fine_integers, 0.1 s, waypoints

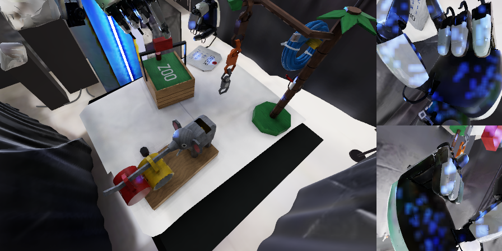R 318 3 203, 7 71 -70, -96 23 14, 56, tips 12 111 79, 15 29 84, 15 73 13, 34 72 4, 50 73 -9. L 183 213 44, 68 -71 -16, 16 36 -92, 28, tips 36 -102 67, 34 -46 69, 19 -73 9, 32 -72 -5, 47 -70 -19. Camera 668 -182 402, -41 33 -85, 60 80 2
31794,281,20345,-14938,20062,7783,5602,1187,11116,7922,1477,2915,8431,1490,7319,1255,3416,7180,368,5024,7327,-889,18302,21333,4389,-3886,19389,-14209,2846,3551,-10230,6722,3449,-4624,6930,1874,-7255,928,3161,-7160,-467,4665,-7028,-1864

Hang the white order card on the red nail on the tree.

31821,281,20353,-14861,20079,7927,5298,1178,11157,7926,1474,2882,8435,1489,7318,1255,3416,7180,368,5020,7325,-898,18334,20561,2841,-7597,18055,-14820,2465,3548,-10259,6728,3449,-4600,6938,1874,-7255,927,3161,-7160,-467,4665,-7028,-1865
